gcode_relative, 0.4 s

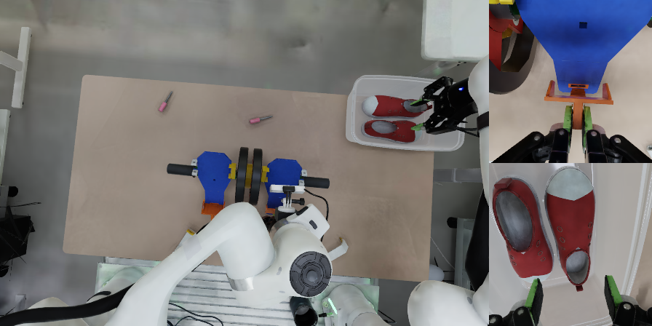R 651 -459 132, -15 21 -97, -99 2 16, 67. L 329 -95 98, 6 -1 -100, -1 -100 1, 9. Camera 448 11 819, 5 0 -100, 8 -100 0

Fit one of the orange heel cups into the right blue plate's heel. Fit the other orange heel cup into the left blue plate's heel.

T1 G91 G1 X0.0 Y0.0 Z0.0 A0.0 B0.0 C0.0 S65.9
T2 G91 G1 X2.9 Y-0.3 Z-6.4 A-0.1 B-3.4 C0.1 S0.2
